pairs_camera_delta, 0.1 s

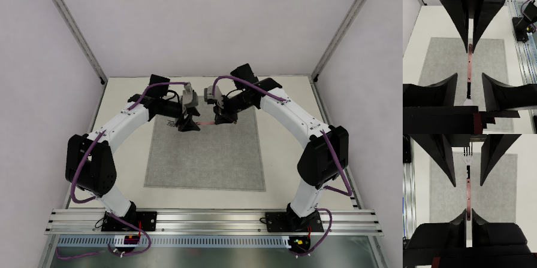R 60 -51 803, -73 32 60, 1 -88 48, 10. L -14 -51 804, 92 18 36, 2 87 -49, 60. Camera 852, -2 -51 -86

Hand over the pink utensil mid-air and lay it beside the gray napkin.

R: position x=+0 y=+1 z=-11 rotation rx=-2.3 ry=-1.8 rz=+0.4 grip=-10 | L: position x=+4 y=+6 z=-3 rotation rx=-1.8 ry=+1.6 rz=+0.7 grip=-1
